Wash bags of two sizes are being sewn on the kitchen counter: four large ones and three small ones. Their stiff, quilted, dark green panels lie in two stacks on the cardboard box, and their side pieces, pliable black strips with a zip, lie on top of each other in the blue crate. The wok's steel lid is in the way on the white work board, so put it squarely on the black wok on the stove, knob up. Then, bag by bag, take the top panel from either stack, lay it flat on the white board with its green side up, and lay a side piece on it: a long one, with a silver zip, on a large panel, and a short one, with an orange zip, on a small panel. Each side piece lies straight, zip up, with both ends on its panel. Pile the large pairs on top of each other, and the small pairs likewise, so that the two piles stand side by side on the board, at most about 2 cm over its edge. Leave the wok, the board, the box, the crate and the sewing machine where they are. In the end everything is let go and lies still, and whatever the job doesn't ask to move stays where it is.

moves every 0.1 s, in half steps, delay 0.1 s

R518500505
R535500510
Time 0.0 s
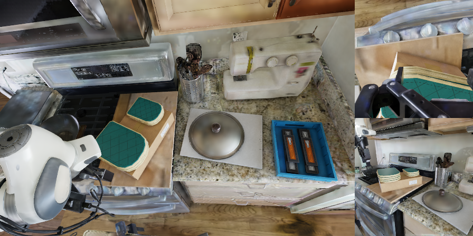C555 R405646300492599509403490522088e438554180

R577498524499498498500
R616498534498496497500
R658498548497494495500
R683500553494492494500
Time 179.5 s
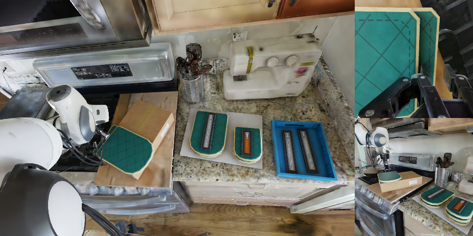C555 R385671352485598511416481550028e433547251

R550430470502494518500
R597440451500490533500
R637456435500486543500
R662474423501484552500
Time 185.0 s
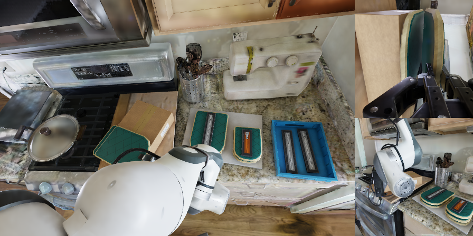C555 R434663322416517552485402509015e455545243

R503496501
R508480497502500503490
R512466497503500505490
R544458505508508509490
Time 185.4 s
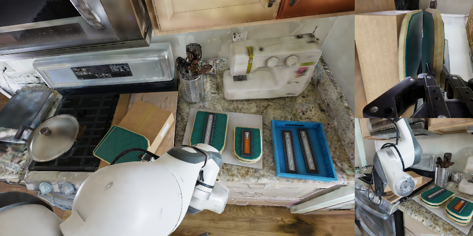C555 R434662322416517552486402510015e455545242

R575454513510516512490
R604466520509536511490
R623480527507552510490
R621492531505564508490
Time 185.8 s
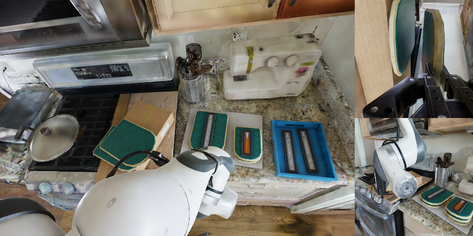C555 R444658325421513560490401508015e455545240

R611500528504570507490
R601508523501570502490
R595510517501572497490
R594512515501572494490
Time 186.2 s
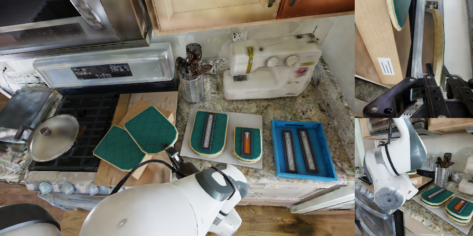C555 R461658330445510583497401511015e456544237

R594512513501572494490
R591518515500570493490
R589526516497570492490
R593542518495568492490
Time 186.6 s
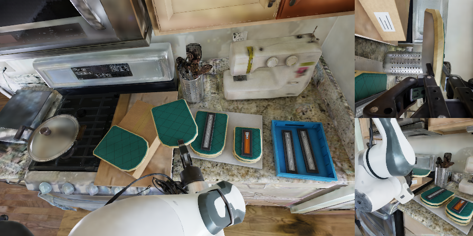C555 R476659334480510597502401511015e453543234

R596556519490568492490
R590578518488554493490
R583600517486542493490
R569600517486528493490
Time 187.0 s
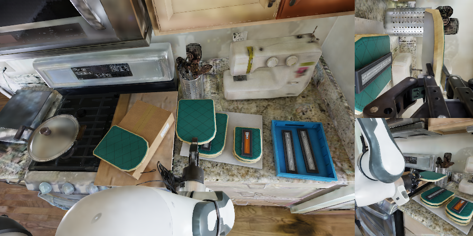C555 R490663336512512599506401511015e453544237

R558592519487518494490
R535568518491510494490
R521548515494506494490
R512532511497504492490
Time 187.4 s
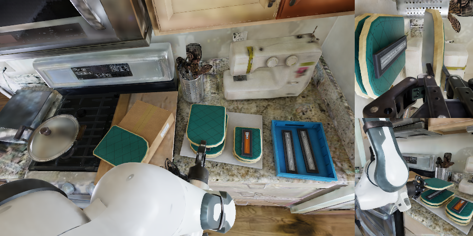C555 R497672337521517596508402516015e457547247

R505522508497502492490
R504518507497502492490
R503518505497502492490
R503516505498502494490
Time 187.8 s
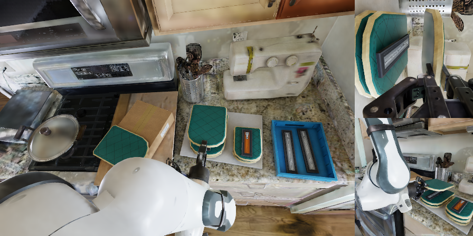C555 R498674338522517596507402516015e458548249

R504514502
R506508501
R504504499
R505498497
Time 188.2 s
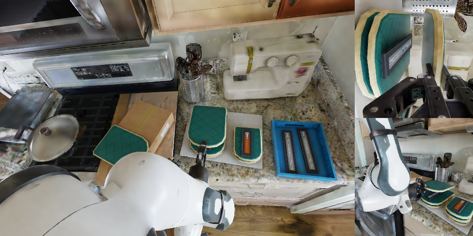C555 R497676338523518596505402517015e459549251

R503496498
R502494496
R501494497
R499494498
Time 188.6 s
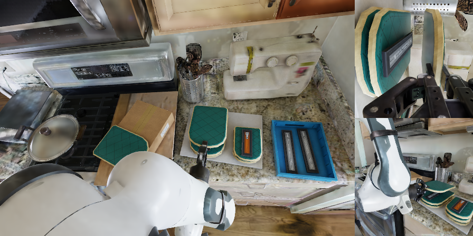C555 R498676338523518596505402517015e460549252

R497494499
R497494499
R497496499
R497496499
R499496498
R498496497
R498498497
R498500497
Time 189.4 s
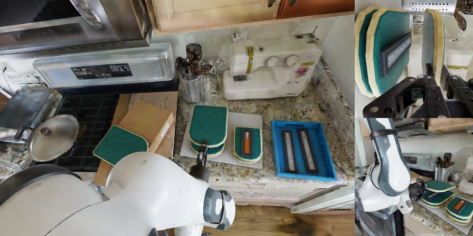C555 R498676339523517596504401517015e460549251

R498502497
R498502497
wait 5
R498518501497504499490
R497536502494508499490
R497546502494508499490
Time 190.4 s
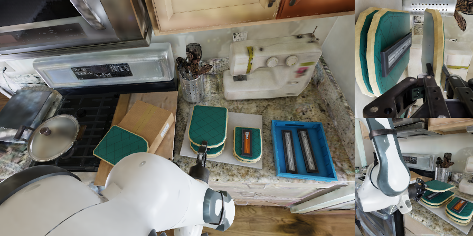C555 R498676338524517596505402517015e460549251

R496556505494508499490
R499548506494504499490
R501536509
R505524511
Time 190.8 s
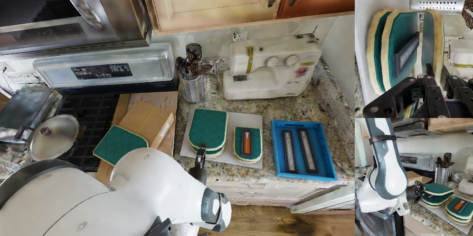C555 R497681337526520594506402519015e461550254

R506514513
R506512513
R506512513
R503512512501502497514
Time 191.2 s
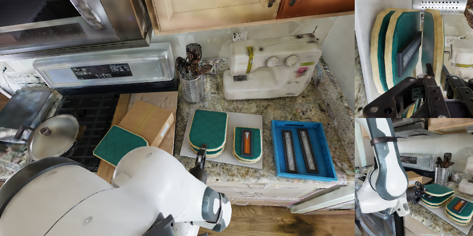C555 R497682337526521594506402520015e461551255

R499510510
R497506507497500499515
R497500502496500501508
R499504503492500503500
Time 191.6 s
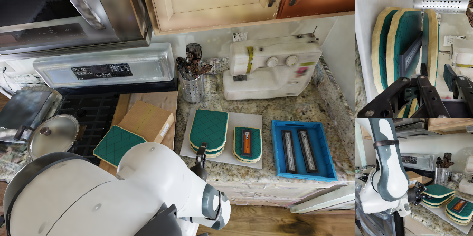C555 R497683339527520594505402519029e462552257

R501510502486500504500
R502514503482500505506
R502514503480502506506e495488477
R501508497481502508507e493486471
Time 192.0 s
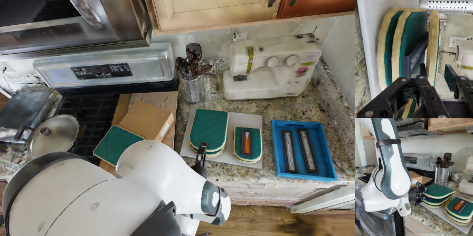C555 R498686340527525593506403525034e461552258

R501502490483502506500
R505496475483502506505
R506492462483502504500
R502484451483502504505
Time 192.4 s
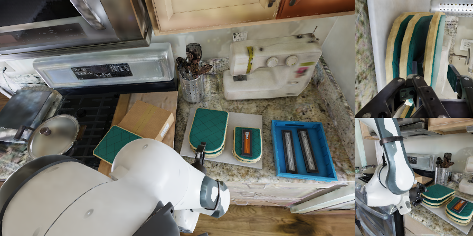C555 R496688340526534591508406533040e461551256

R497476440486500504500
R492438441482490498500
R492402443478480493500
R508376450469470485500
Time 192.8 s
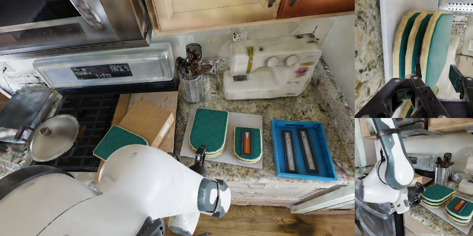C555 R496687336524541588507409541044e457548250

R528364451462464479500
R556386454455464475505
R581414459450466471505
R598450467444470469507
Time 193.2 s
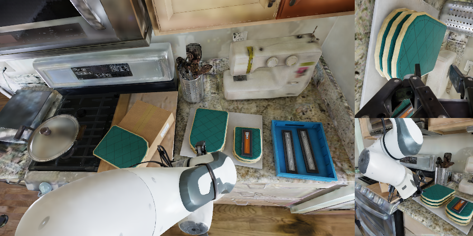C555 R497672332511555583488418556047e448543234

R607476473442472469500
R607492478444474469506
R588498485456484476500
R587502486460486479500
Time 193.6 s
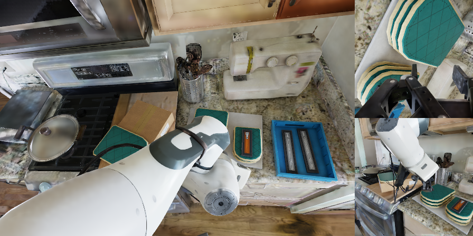C555 R509667330506574567465439571055e446542232

R574500485469492482500
R586496485467488479500
R583492484474490481500
R597488484470486479500
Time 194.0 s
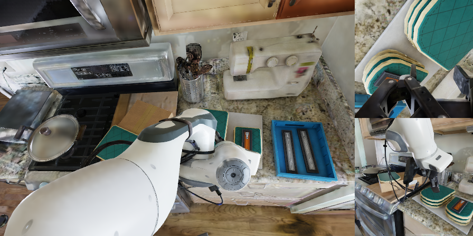C555 R516668330506584554453455576056e449543235

R587488484476490482500
R606488486469480482506
R620488486464470481506
R647486488459460481505
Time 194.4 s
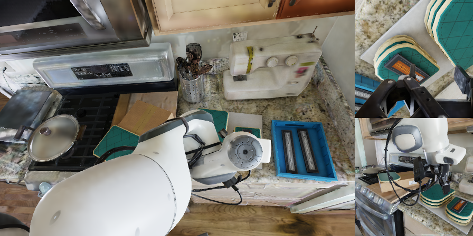C555 R525668329508590542440471575060e453544238

R667488489459454481500
R680492490462448486500
R688496492465442490500
R696518494467440493500
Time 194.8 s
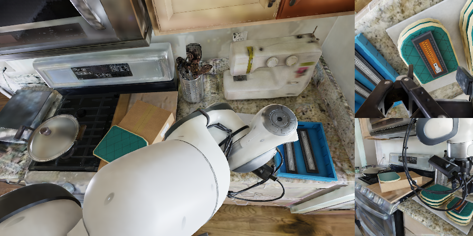C555 R543667328506596526421488561063e462548245

R702536495468438492500
R692574494474446493500
R679604496481454493500
R656614494486464493500
